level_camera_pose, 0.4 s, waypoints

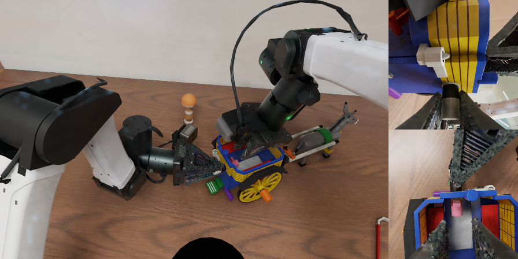R 116 416 352, -37 93 -5, -41 -12 90, 22. L 58 465 337, 99 5 -11, 4 -99 -12, 15. Camera 567, 2 71 70, 100 -3 0
R529604338463593495459488590022 L514616334599505489504401488015

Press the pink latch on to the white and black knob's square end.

R532601339462592497460486591022 L514616334599505489503401488009
